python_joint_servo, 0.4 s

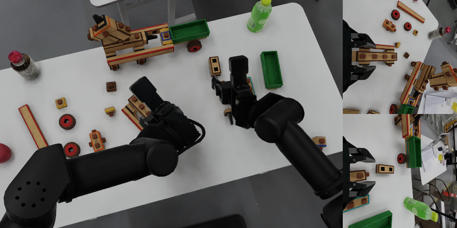R joints -22 -25 29 -84 -57 38 -37, 583 -217 73, 72 -3 -69, -7 -100 -3, 49. L joints -81 18 -113 -98 143 -32 79, 498 38 165, 45 25 -86, 49 -87 1, 49. Camera 239 46 1045, 27 -7 -96, -25 -97 0
right.servo_j([-0.390, -0.441, 0.511, -1.471, -1.001, 0.667, -0.641])
right.gripper.move(0.049)
left.servo_j([-1.413, 0.312, -1.970, -1.702, 2.497, -0.565, 1.382])
left.gripper.move(0.049)

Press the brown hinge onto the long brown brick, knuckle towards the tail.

right.servo_j([-0.422, -0.386, 0.528, -1.391, -0.969, 0.644, -0.659])
left.servo_j([-1.443, 0.302, -2.003, -1.716, 2.537, -0.586, 1.364])
left.gripper.move(0.050)
